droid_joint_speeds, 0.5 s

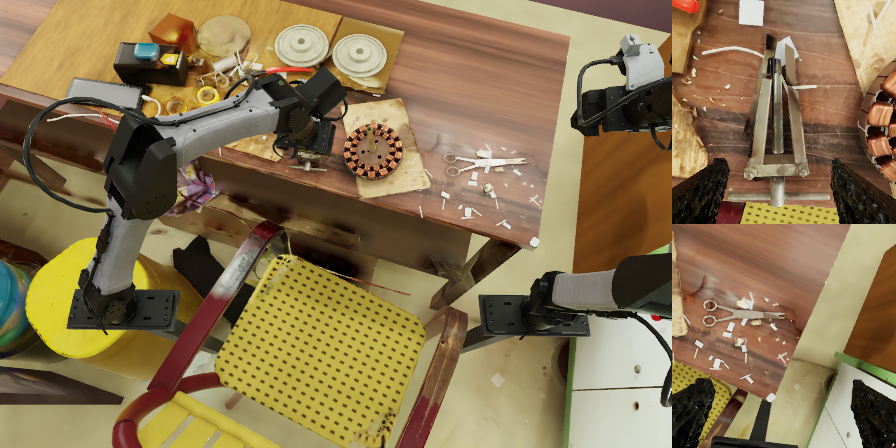R joints -13 78 93 -82 -7 -18, 278 -450 272, 40 4 -92, 10 -100 0, 89. L joints -50 130 109 -54 -10 -38, 353 48 60, 31 -9 -95, -19 -98 3, 68. Camera -157 -10 888, 36 0 -93, 1 -100 1

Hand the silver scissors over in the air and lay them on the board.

[-0.03, 0.04, -0.40, 0.32, -0.30, -0.64, 0.14, 0.05, -0.15, -0.05, 0.20, 0.07, 0.51, 0.27]
